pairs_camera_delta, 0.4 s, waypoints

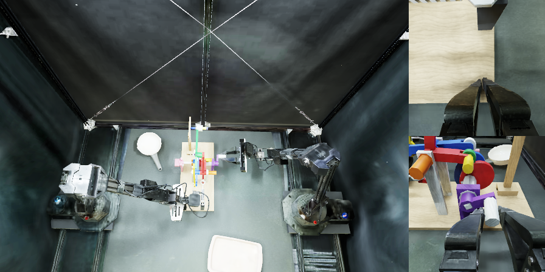R 87 96 1232, -98 6 21, 2 -92 38, 15. L -88 319 1207, 34 41 85, 0 90 -43, 0. Camera 1249, 2 -43 -90

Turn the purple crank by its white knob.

R: position x=-1 y=+13 z=+27 rotation rx=-0.7 ry=+0.5 rz=-0.7 grip=-15 | L: position x=-4 y=+3 z=+5 rotation rx=-0.2 ry=-1.1 rz=+1.0
